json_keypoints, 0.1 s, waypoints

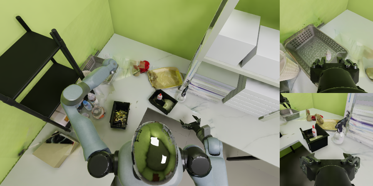R 293 -326 113, 77 23 -60, 28 -96 -2, 103. L 756 261 131, 53 16 -83, 29 -96 0, 40. Camera -11 46 1205, 43 -3 -90, -5 -100 1
{"right": {"points": [200.8, -353.3, 185.2, 275.7, -266.3, 114.3, 309.7, -384.7, 112.0]}, "left": {"points": [692.6, 241.9, 231.2, 764.8, 232.3, 131.2, 747.5, 290.0, 131.3]}}

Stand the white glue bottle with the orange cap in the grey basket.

{"left": {"points": [653.2, 196.2, 235.3, 722.5, 175.6, 134.7, 713.4, 236.3, 134.7]}}
